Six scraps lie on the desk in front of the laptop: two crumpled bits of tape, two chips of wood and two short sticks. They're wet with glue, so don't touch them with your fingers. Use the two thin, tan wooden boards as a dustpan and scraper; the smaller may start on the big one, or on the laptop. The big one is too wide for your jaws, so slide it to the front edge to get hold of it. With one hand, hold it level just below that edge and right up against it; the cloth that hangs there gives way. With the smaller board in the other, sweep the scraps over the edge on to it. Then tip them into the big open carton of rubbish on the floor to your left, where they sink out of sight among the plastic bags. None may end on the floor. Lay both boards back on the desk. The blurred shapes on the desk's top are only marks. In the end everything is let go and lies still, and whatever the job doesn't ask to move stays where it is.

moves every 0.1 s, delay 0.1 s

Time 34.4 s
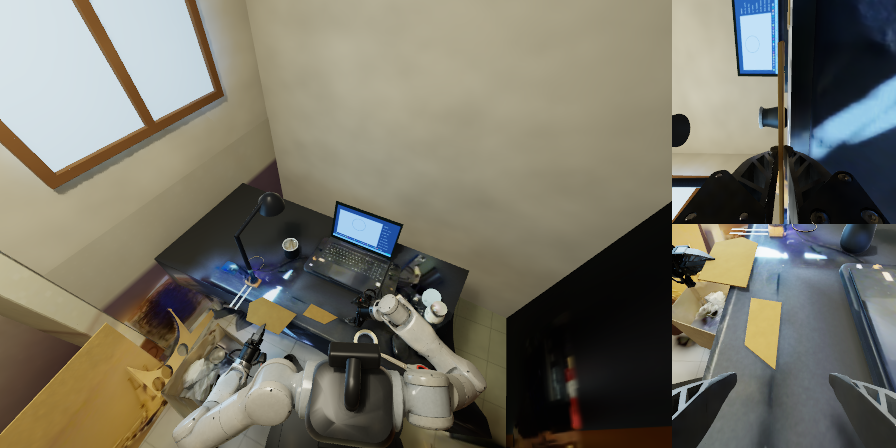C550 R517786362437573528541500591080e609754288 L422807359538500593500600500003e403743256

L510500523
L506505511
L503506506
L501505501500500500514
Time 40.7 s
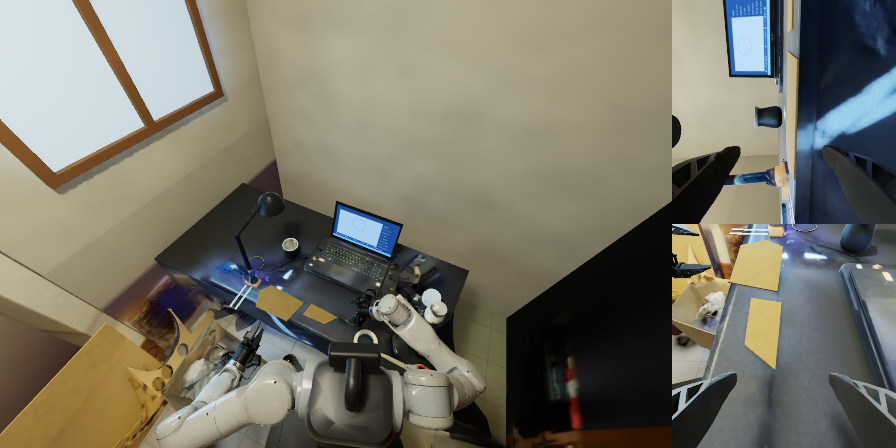C550 R517786362437573528541500591080e609754288 L418803353539509592497600491074e397730255

done
